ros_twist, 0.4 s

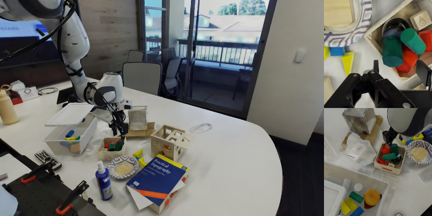R 550 54 117, 0 1 -100, 12 99 1, 60. Camera -8 -539 658, 78 45 -43, 50 -86 0

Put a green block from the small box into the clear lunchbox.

twist: {linear: {x: 0.000, y: 0.001, z: -0.052}, angular: {x: -0.01, y: -0.01, z: 0.04}}
gripper: {position: 0.060}
